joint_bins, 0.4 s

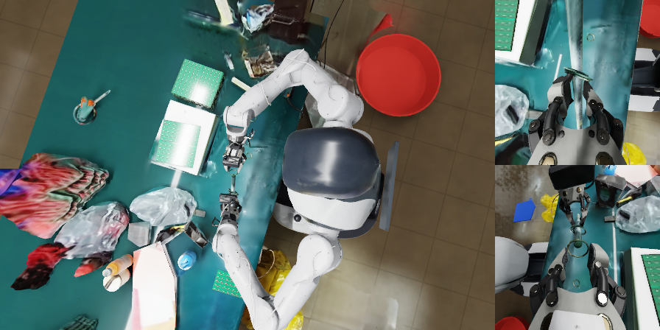R joints -41 -45 30 -105 -23 -37 40, 339 16 246, -6 86 -51, 99 -2 -15, 39. L joints 25 -26 4 -104 47 -33 -4, 327 135 162, 6 -74 -67, -100 -8 0, 17. Camera 263 71 1505, 2 -7 -100, -99 -17 0

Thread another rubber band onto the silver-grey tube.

124 116 123 135 115 132 123 77 128 128 128 128 128 128 128 0
